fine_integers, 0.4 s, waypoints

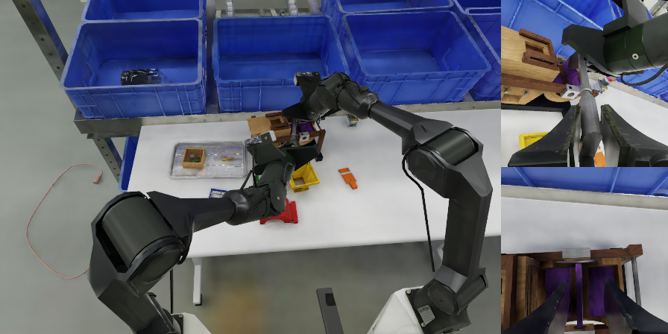R 498 -100 146, 54 6 -84, 8 -100 -1, 27. L 343 -26 203, 86 -44 -26, -22 -78 59, 16. Camera -137 126 733, 62 -7 -78, -11 -99 0
49804,-9994,14571,-29760,-1148,-8756,2669,34290,-2628,20343,20735,1914,13380,1561

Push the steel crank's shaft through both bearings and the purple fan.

48463,-8021,15067,-31292,-2216,-8315,2206,32189,-6495,16038,22365,1379,15257,0
